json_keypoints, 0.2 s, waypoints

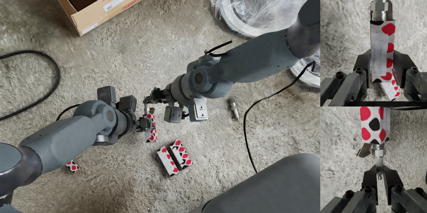R 389 -8 52, 25 52 -82, 28 77 58, 10. L 316 23 51, -16 -40 -90, -33 -84 43, 27. Camera 140 84 1476, 15 -8 -99, -48 -88 0
{"right": {"points": [358.6, -70.9, 149.9, 384.4, -19.6, 43.5, 392.8, 3.1, 60.6]}, "left": {"points": [335.6, 70.0, 159.7, 308.4, 2.6, 61.3, 324.1, 42.5, 41.0]}}

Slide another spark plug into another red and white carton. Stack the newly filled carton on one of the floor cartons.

{"right": {"points": [361.0, -72.2, 149.3, 387.2, -17.1, 45.5, 392.3, -1.6, 57.0]}, "left": {"points": [335.7, 70.4, 159.8, 309.6, 5.1, 60.2, 323.8, 40.9, 42.1]}}
